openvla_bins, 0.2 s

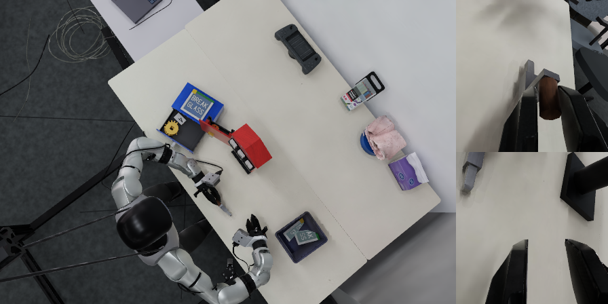R 83 244 1390, -23 -69 69, 45 -70 -55, 24. L -42 185 1440, 60 79 13, -59 54 -60, 14. Camera 1504, 0 -15 -99

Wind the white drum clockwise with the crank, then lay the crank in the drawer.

128 128 128 128 128 128 76 127 125 112 128 128 128 0
